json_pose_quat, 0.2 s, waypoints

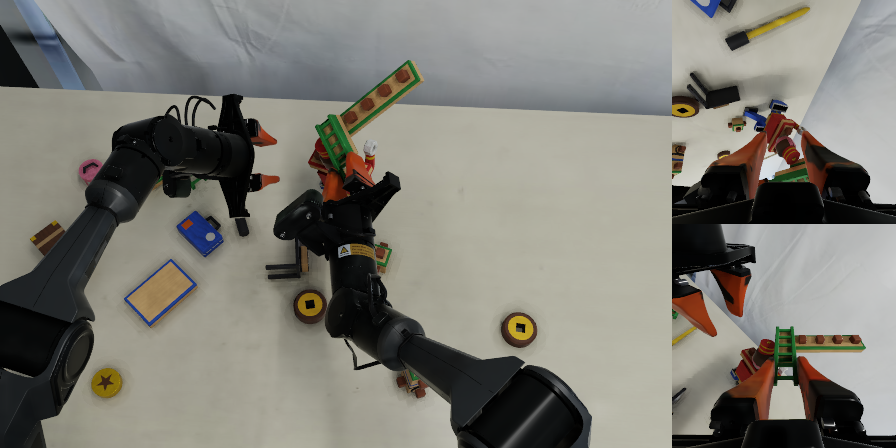R 458 -31 225, 98 11 -15, 18 -67 72, 31. L 494 81 185, 42 -49 -77, 90 10 42, 46. Camera -17 -42 989, 46 2 -89, 4 -100 0
{"right": {"position": [0.458, -0.031, 0.225], "rotation": [0.226, 0.677, 0.339, 0.613], "gripper": 0.031}, "left": {"position": [0.494, 0.081, 0.185], "rotation": [0.341, 0.669, 0.660, -0.024], "gripper": 0.046}}

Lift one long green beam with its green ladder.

{"right": {"position": [0.457, -0.012, 0.227], "rotation": [0.236, 0.666, 0.348, 0.616], "gripper": 0.000}, "left": {"position": [0.500, 0.078, 0.208], "rotation": [0.392, 0.619, 0.678, -0.057]}}
